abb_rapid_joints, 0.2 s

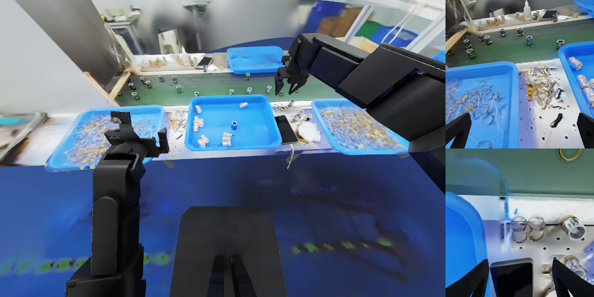R joints -71 27 71 -56 -71 -22 88, 710 -243 88, 1 0 -100, 7 -100 0, 59. L joints -12 -10 5 134 3 2 -51, 467 262 129, 94 9 -32, 5 -99 -13, 99. Torso joints 120. Base. Camera 219 23 442, 50 0 -87, 0 -100 0
T_ROB_R: MoveAbsJ [-71.5,27.0,71.0,-56.3,-71.1,-22.4,88.4], vmax, fine, tool0;
T_ROB_R: g_MoveTo 59.1;
T_ROB_L: MoveAbsJ [-12.1,-10.2,5.3,133.6,3.2,1.7,-50.9], vmax, fine, tool0;
T_ROB_L: g_MoveTo 98.8;
Set_torso [120.0];
Set_base [0.0,0.0,0.0];

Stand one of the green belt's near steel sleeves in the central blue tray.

T_ROB_R: g_MoveTo 59.6;
Set_base [10.1,1.5,0.0];
